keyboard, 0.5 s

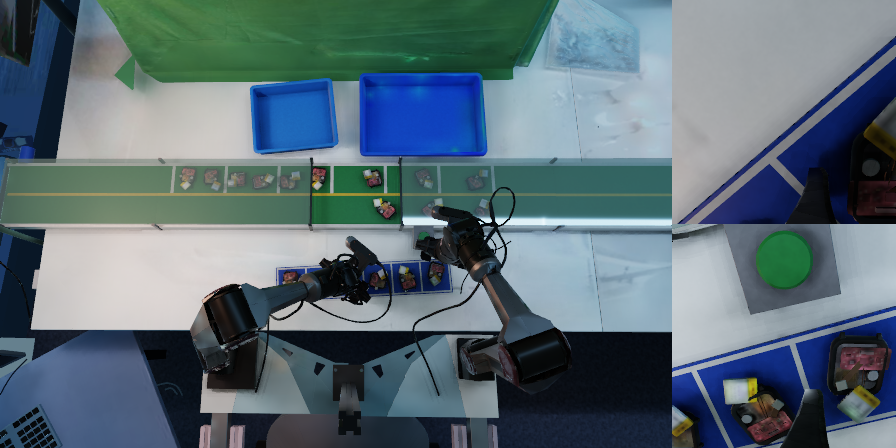R 224 1138 201, 1 100 -1, 97 -1 -23, 57. L 2 1212 154, 6 99 9, 76 2 -64, 52. Camera 1231, -2 97 24, 100 2 0

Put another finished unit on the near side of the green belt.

L> a1 r2
